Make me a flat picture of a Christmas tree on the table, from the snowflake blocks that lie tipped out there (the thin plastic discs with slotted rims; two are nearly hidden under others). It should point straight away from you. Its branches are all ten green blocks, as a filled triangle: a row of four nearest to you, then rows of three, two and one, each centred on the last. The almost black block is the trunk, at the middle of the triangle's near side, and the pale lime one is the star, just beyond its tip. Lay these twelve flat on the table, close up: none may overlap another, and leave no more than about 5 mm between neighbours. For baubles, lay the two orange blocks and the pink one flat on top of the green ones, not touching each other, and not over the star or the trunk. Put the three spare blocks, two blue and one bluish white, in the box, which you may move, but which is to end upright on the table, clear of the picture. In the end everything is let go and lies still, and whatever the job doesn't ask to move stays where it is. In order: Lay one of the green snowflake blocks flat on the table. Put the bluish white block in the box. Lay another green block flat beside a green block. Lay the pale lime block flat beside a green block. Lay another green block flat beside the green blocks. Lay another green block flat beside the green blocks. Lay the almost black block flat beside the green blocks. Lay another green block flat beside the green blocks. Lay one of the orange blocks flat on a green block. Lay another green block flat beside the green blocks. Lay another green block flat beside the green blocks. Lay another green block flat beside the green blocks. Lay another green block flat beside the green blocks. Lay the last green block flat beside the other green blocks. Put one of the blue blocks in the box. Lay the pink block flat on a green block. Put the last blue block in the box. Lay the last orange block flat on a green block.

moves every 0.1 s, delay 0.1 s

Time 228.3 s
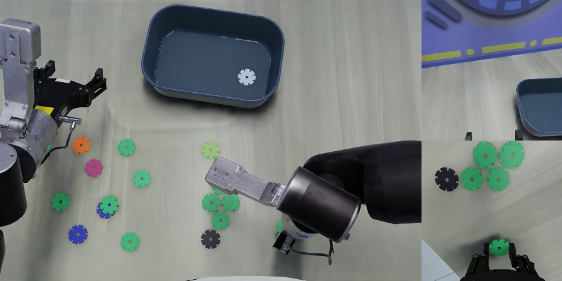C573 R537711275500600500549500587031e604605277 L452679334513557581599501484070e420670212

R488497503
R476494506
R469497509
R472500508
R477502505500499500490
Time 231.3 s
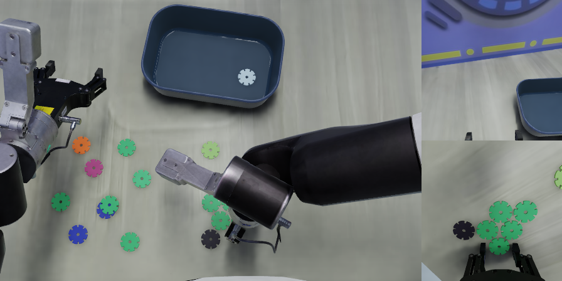C573 R519716280500600500550500587043e588609285 L452679334513557581599501484070e420670212

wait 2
R507492503
R513483506
R523485513
R529490516
R530493515
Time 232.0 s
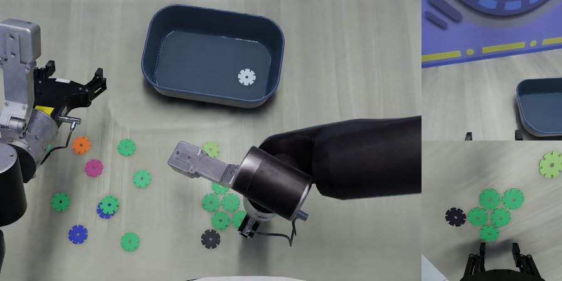C573 R527711283500600500549500587043e595606282 L452679334513557581599501484070e420670212

R531496514
R533498515e522489485
R531499514e518487487
R531498516
R534499517
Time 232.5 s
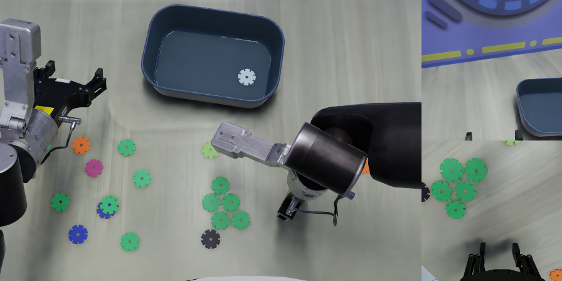C573 R542710290500600500548500588043e607602274 L452679334513557581599501484070e420670212

R532499515
R532499515e513489487
R533499516e512488487
R532498518
R529499515
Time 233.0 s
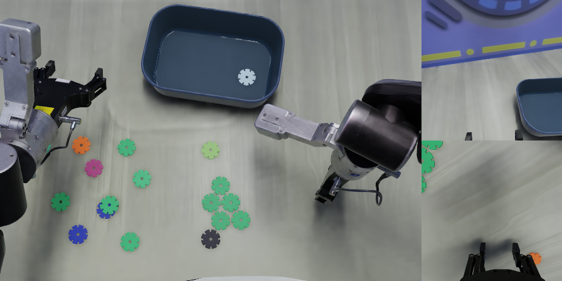C573 R558710297500600500549500587043e615599267 L452679334513557581599501484070e420670212

R526500514
R523500512
R518500510
R514500508e507505493
R511501507e507508493
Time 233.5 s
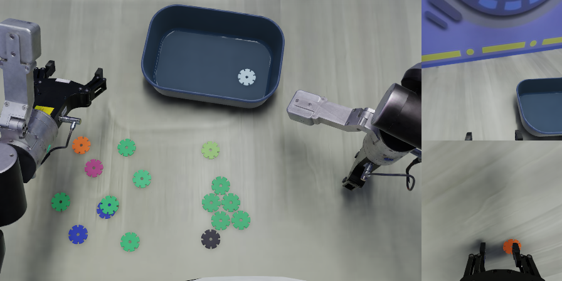C573 R569711302500600501549499587043e618597263 L452679334513557581599501484070e420670212

R508503504
R507502503
R507502504
R508502504
R507502505
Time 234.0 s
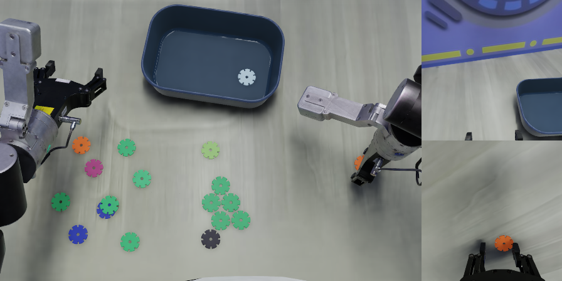C573 R572712303500600500549500587043e620599262 L452679334513557581599501484070e420670212

R506501504e504507496
R504500503e504507496
hold
hold
hold
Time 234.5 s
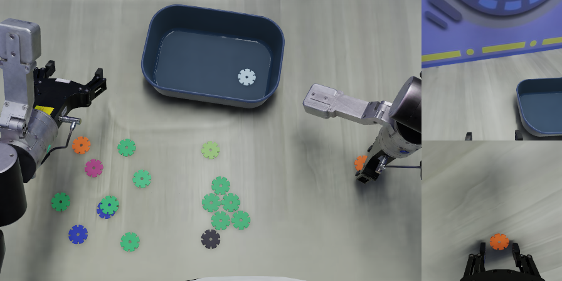C573 R574712305500600500549500587043e621601261 L452679334513557581599501484070e420670212

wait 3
R500505500
R500510500
R499509500
R499507500
R499505500
R498504500
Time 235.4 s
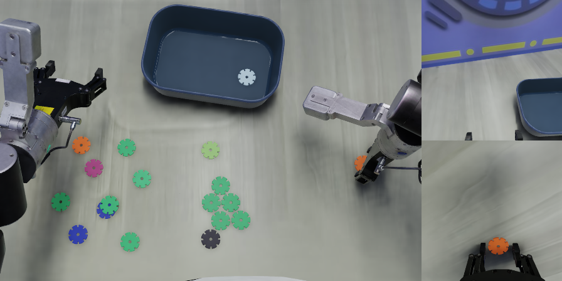C573 R574716305500600500550500587043e621602262 L452679334513557581599501484070e420670212

R498502500500500500481
R499501500500499500481e501505499
R500501500500499500487e502505498
R500501499500501500493
R500501499500500500494
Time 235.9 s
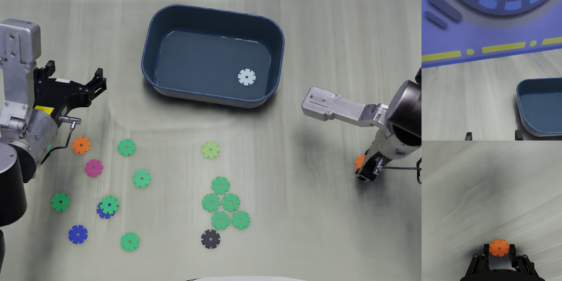C573 R574716305500600500550500587031e621603261 L452679334513557581599501484070e420670212

R500501499500499500494
R495490497
R490479495
R491482501
R496492504
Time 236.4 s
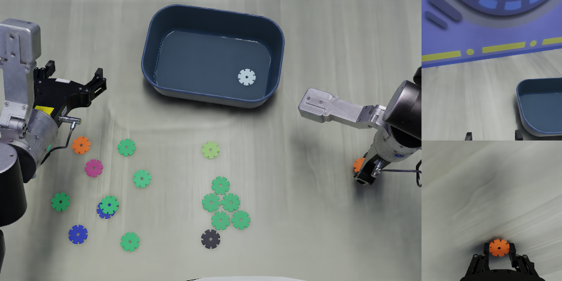C573 R572712303500600500549500587031e621602261 L452679334513557581599501484070e420670212

R499498502
R499498502
R499498501
hold
hold
hold
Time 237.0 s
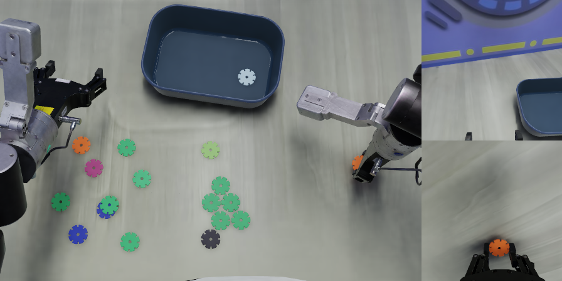C573 R571711303500600500549500587031e621603261 L452679334513557581599501484070e420670212

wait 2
R488497495
R476494490
R467497486
R467501485
R466503484e483499519
R465503483e480495521
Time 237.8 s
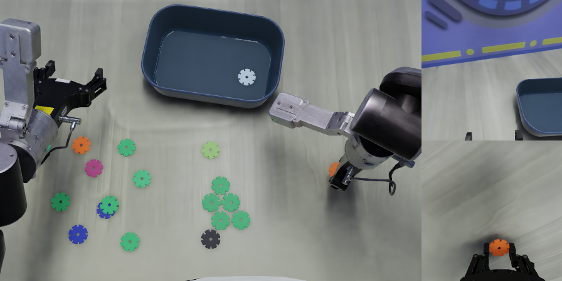C573 R557710297500600500550500586031e617605266 L452679334513557581599501484070e420670212

R469500487
R468500487
R465501485
R466502485e472491522
R467502485e468488522
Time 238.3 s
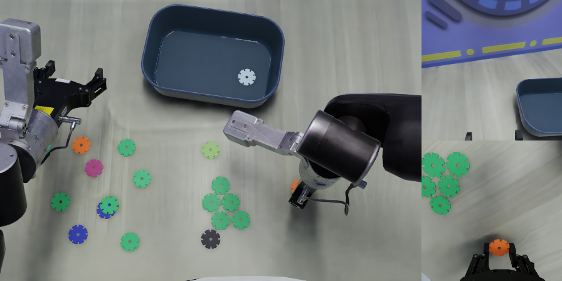C573 R540710290499600500550500586031e606604275 L452679334513557581599501484070e420670212

R469500488
R468500487
R469502487
R472503488
R476503490
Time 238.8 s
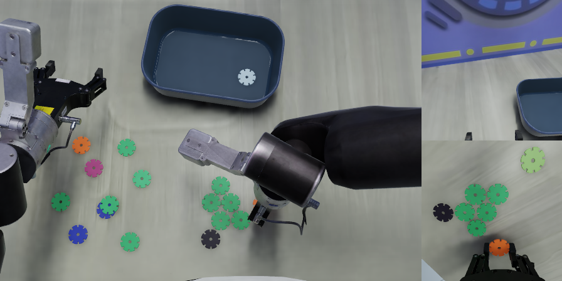C573 R525710284500600501549499587031e593602283 L452679334513557581599501484070e420670212

R480503492
R486503494
R490506495
R493508497
R494508496
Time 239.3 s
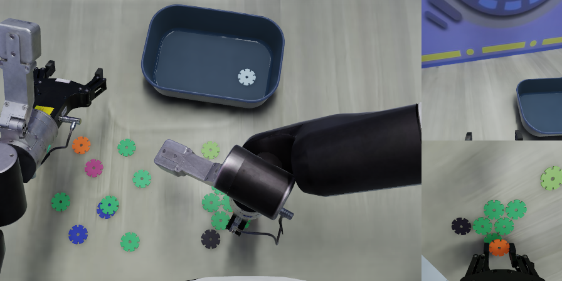C573 R519712282500600501549499587031e586603286 L452679334513557581599501484070e420670212

R495507497
R497506498
R498506498
R499508498
R499508498
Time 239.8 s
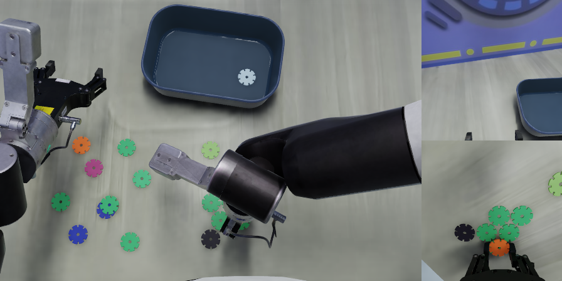C573 R517714281500600501549499587031e584605286 L452679334513557581599501484070e420670212

R500506498
R500503499
R500502499
hold
R500502499
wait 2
